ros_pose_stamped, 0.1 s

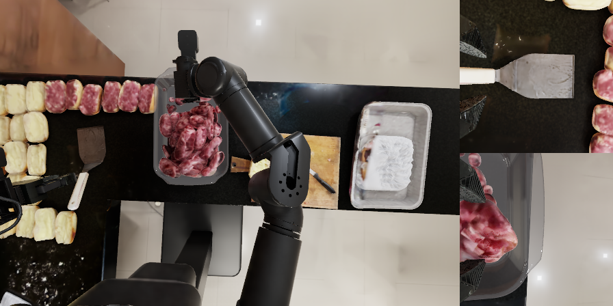R 599 -64 101, 29 2 -96, 6 -100 -1, 67. L 273 360 143, 24 4 -97, 17 -98 0, 51. Camera 336 -182 803, 5 1 -100, 4 -100 0
right_pose: {position: {x: 0.5994, y: -0.0638, z: 0.1010}, orientation: {x: -0.989, y: -0.029, z: -0.147, w: 0.007}}
right_gripper: {position: 0.0673}
left_pose: {position: {x: 0.2728, y: 0.3602, z: 0.1425}, orientation: {x: -0.989, y: -0.086, z: -0.121, w: 0.012}}
left_gripper: {position: 0.0512}

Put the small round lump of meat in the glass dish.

right_pose: {position: {x: 0.6004, y: -0.0660, z: 0.0943}, orientation: {x: -0.989, y: -0.028, z: -0.148, w: 0.005}}
right_gripper: {position: 0.0264}
left_pose: {position: {x: 0.2728, y: 0.3601, z: 0.1425}, orientation: {x: -0.989, y: -0.086, z: -0.121, w: 0.012}}
left_gripper: {position: 0.0523}
